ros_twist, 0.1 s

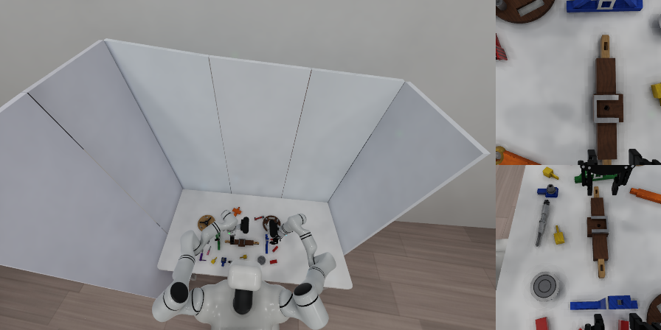R 348 -161 107, 1 34 -94, 100 -3 0, 38. L 361 84 76, 0 0 -100, -100 4 0, 44. Camera -51 -41 1334, 63 2 -77, 2 -100 -2

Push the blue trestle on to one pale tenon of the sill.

right_twist: {linear: {x: 0.000, y: 0.000, z: 0.000}, angular: {x: 0.00, y: 0.00, z: 0.00}}
right_gripper: {position: 0.037}
left_twist: {linear: {x: -0.002, y: -0.007, z: -0.028}, angular: {x: 0.00, y: 0.00, z: 0.00}}
left_gripper: {position: 0.043}
